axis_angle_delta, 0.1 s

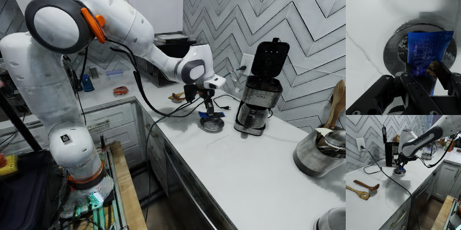R 598 -13 82, 21 -12 -97, 46 89 -1, 41. Camera 152 -484 515, 36 73 -57, 89 -45 -2

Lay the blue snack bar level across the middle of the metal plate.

position: 0.4 -0.1 -2.1; rotation: 0.19 -0.96 0.21 1.1; gripper: 0.1
